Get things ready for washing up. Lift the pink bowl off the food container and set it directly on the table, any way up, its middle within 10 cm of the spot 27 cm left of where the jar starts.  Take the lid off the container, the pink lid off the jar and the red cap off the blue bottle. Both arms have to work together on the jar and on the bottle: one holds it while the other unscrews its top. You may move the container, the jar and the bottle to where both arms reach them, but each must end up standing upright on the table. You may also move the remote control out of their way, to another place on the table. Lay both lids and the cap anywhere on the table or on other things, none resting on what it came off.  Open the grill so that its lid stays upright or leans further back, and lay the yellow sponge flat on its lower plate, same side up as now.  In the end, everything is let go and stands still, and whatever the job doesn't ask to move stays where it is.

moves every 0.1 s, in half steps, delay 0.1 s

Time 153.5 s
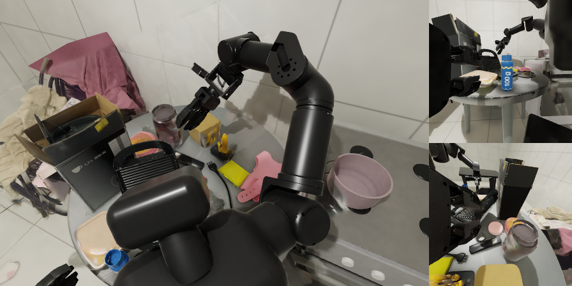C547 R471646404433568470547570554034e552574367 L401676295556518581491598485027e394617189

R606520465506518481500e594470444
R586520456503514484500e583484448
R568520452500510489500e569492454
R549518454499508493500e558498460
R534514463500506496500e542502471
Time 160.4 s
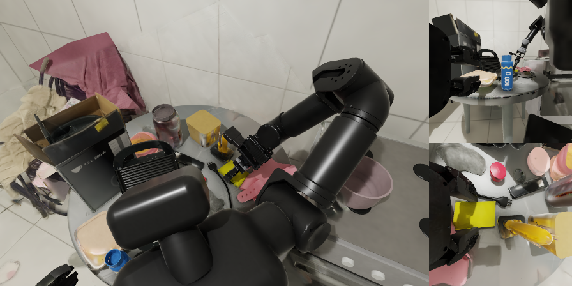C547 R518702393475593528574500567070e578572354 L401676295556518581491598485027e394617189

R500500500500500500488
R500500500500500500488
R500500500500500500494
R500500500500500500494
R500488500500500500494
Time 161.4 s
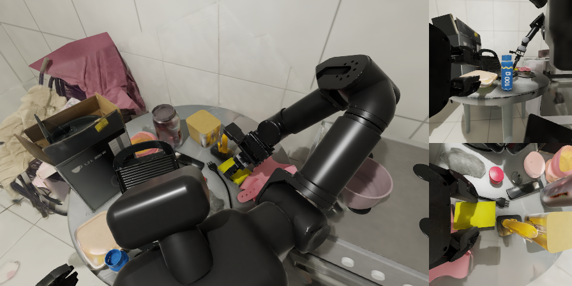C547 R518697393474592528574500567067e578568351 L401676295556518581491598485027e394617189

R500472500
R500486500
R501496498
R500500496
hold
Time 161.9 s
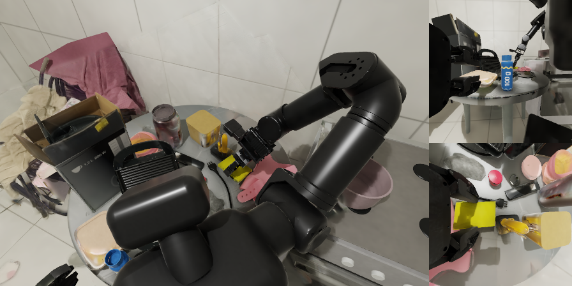C547 R518693393474592528574500567067e577565349 L401676295556518581491598485027e394617189

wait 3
R488496492498496499500e493496501
R456486476497484503500e480490504
R413474450493466506500e467484509
R388468417489452506500e453480512
R378464390485444504500e443478514
R387466367483440503500e439480514
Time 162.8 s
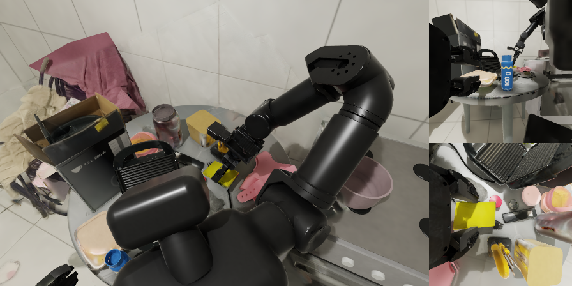C547 R500688380466593514554507584067e571562350 L401676295556518581491598485027e394617189

R405468356481440503500e440482510
R433476362483446499500e446486508
R456482388486456498500e456490509
R478488428490472498500e473496506
R491496472498490499500e490498502
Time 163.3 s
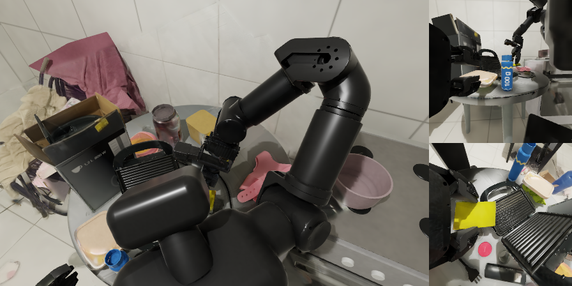C547 R482681349466593484513521597067e558558352 L401676295556518581491598485027e394617189

R499500493
hold
hold
hold
R484502510504492500500e481500507
R445510525517474501500e438504520
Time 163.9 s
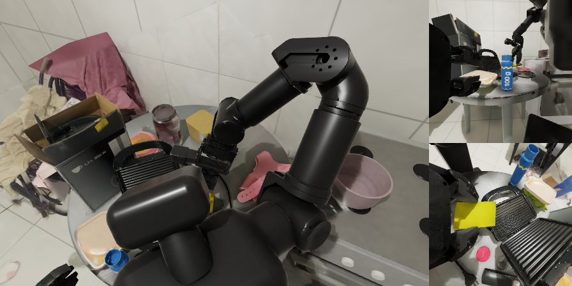C547 R481681347467593483510521597067e554558353 L401676295556518581491598485027e394617189

R391518527526452505500e390514534
R344520500526440512500e366528538
R337516463517442516500e375540533
R380510455509460515500e416534521
R446504473501484507500e463518509
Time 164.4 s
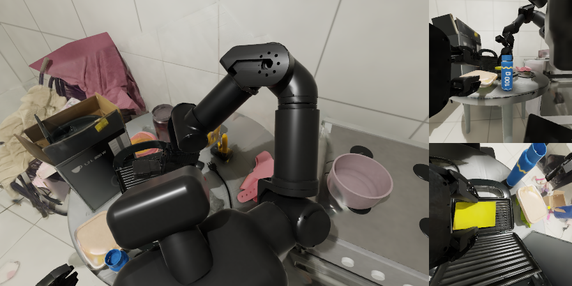C547 R452685347466593488468501595067e532562359 L401676295556518581491598485027e394617189

R485502493
hold
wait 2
R498504499
R498506499
R498508499
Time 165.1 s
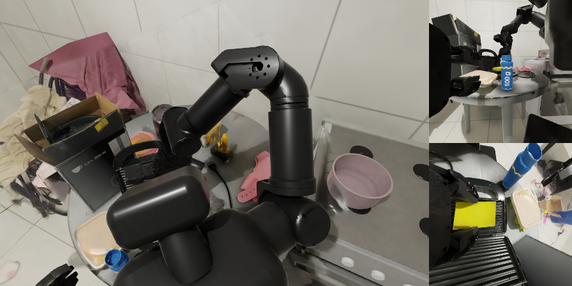C547 R448686345465593486464500593067e528565361 L401676295556518581491598485027e394617189

R499510502
R501510503e502516514
R501510503e504518515
R498508499
R498506499
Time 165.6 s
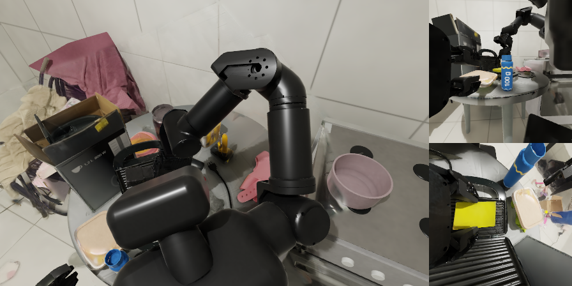C547 R448688345465593486464500593067e527567363 L401676295556518581491598485027e394617189

R499508502
R499508502
R499510502
R499508502e502518514
R501506503e505516513
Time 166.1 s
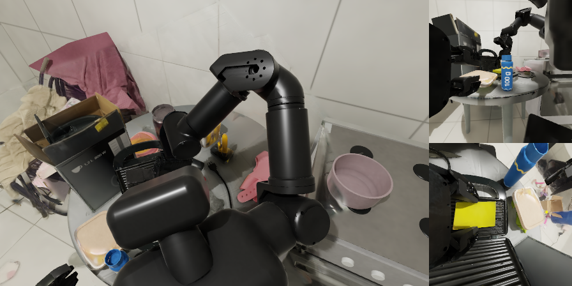C547 R448690345465593486464500593067e527569364 L401676295556518581491598485027e394617189

hold
hold
hold
R499500502500502500516 L500500500500500500540
R499500502500502500516 L500500500500500500540
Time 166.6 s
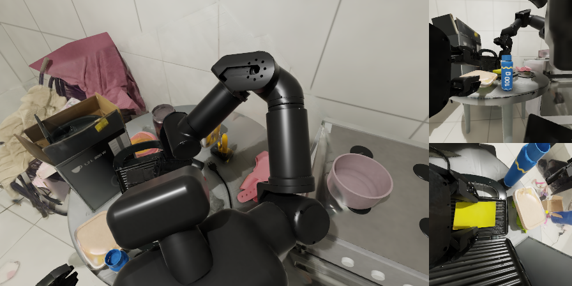C547 R448690345465593486464500593068e527570365 L401676295556518581491598485031e394617189

R500500500500500500513 L500500500500500500540
R500500500500500500507 L500500500500500500529
L500500500500500500517
L500500500500500500509
hold
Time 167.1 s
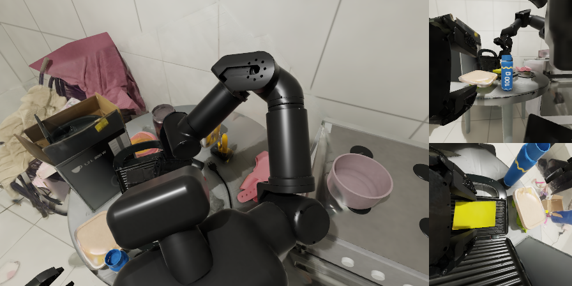C547 R448690345465593487464500593082e528570365 L401676295556518581491598485081e394617189

hold
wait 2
R502488501
R502476501
R502468501
R503470499
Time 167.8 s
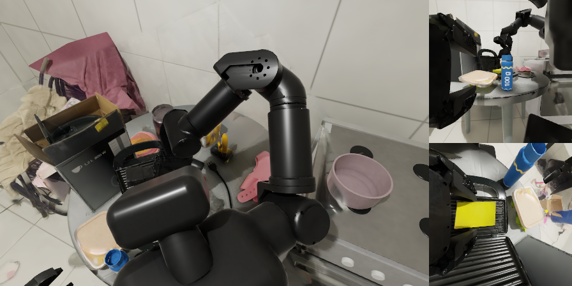C547 R448688346465593487465500594082e529569364 L401676295556518581491598485083e394617189

R503472499
R503472499
R503474499
R503476499
R503480499
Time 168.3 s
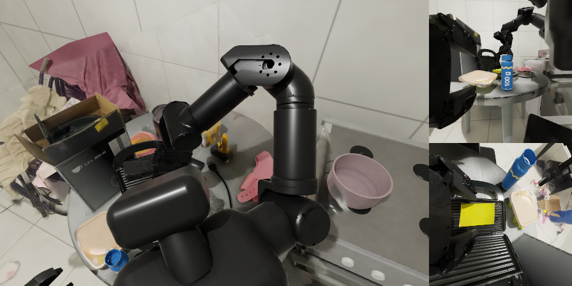C547 R448681346464593487465500594082e532565362 L401676295556518581491598485083e394617189

R503482499
R503484499
R503484499
R503486499
R503488499
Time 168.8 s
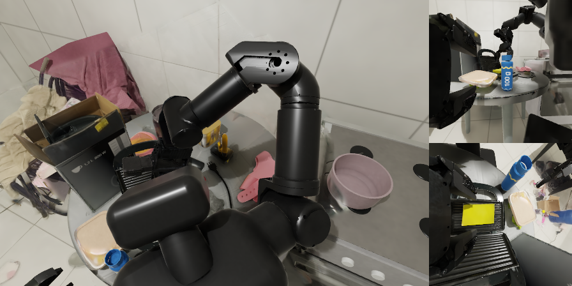C547 R449677346464593487465500594082e534563360 L401676295556518581491598485083e394617189

R503490499
R501490498
R501490498
R501490498
R500490500
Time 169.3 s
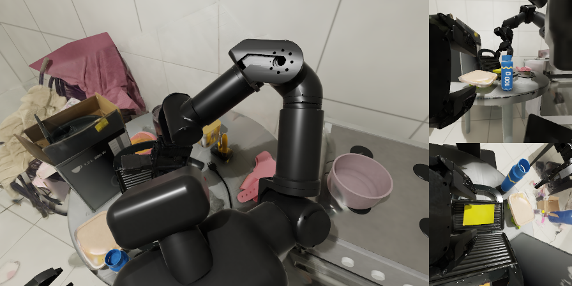C547 R449675346465593487465500593082e535562359 L401676295556518581491598485083e394617189

R500490500
R502488501
R500488500
R500490500
R500490500
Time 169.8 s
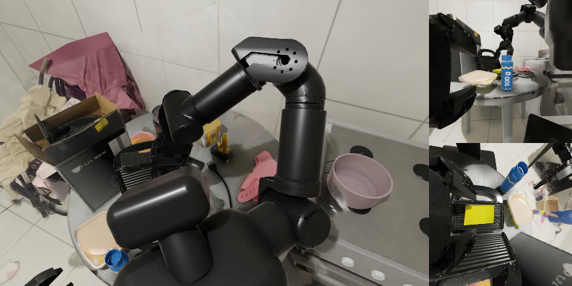C547 R449673346465593487464500593082e536561358 L401676295556518581491598485083e394617189

R500490500
R499490502
R499494502
hold
hold
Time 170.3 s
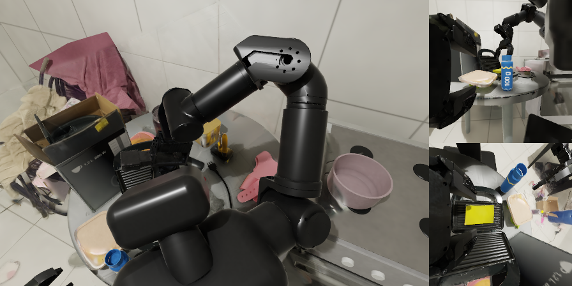C547 R449671346465593487464500593082e537560358 L401676295556518581491598485083e394617189

hold
hold
hold
hold
hold
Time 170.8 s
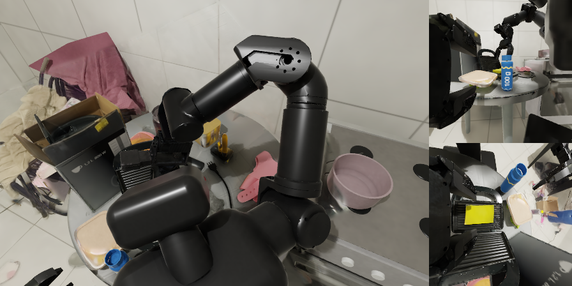C547 R449671346465593487464500593082e537560358 L401676295556518581491598485083e394617189

hold
hold
hold
hold
hold
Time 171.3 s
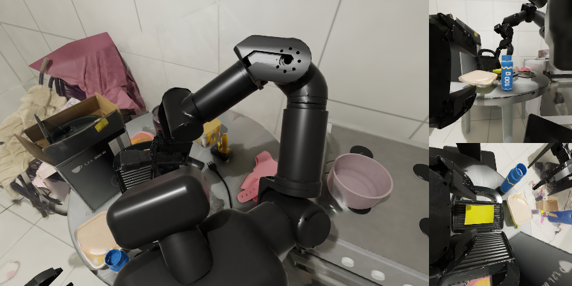C547 R449671346465593487464500593082e537560358 L401676295556518581491598485083e394617189

done
